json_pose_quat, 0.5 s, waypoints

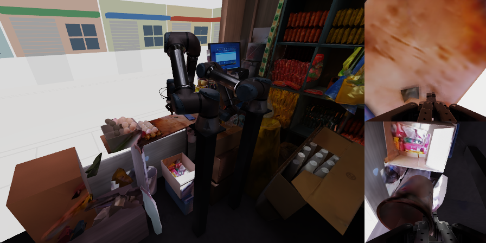R 303 87 -65, 8 65 -76, -98 -8 -16, 10. L 588 150 36, 0 0 -100, 77 64 0, 1. Camera -638 843 717, 73 -48 -48, -55 -83 0
{"right": {"position": [0.303, 0.087, -0.065], "rotation": [0.287, -0.707, 0.616, 0.196], "gripper": 0.010}, "left": {"position": [0.588, 0.150, 0.036], "rotation": [0.001, -0.427, -0.904, 0.001], "gripper": 0.001}}

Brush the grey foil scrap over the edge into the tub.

{"right": {"position": [0.303, 0.088, -0.065], "gripper": 0.000}, "left": {"position": [0.588, 0.149, 0.023], "rotation": [-0.001, -0.427, -0.904, 0.001], "gripper": 0.000}}
